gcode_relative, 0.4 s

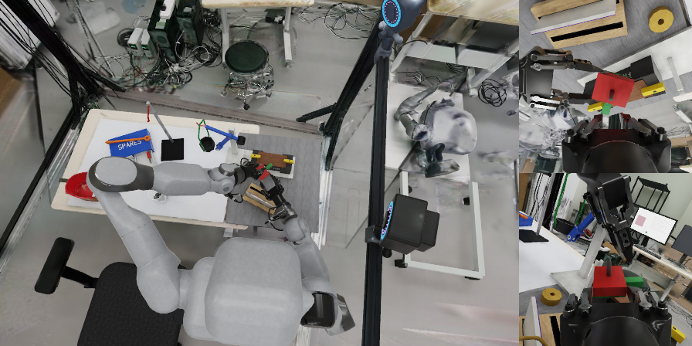R 486 -29 150, 83 51 -23, 56 -72 41, 52. L 512 -16 205, 53 -47 -71, 59 80 -9, 26. Camera 62 -32 1294, 36 2 -93, 10 -99 1

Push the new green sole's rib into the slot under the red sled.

T1 G91 G1 X0.5 Y-0.7 Z0.3 A-0.1 B0.0 C-0.1 S10.5
T2 G91 G1 X4.5 Y16.7 Z5.1 A-12.6 B15.2 C17.0 S26.6
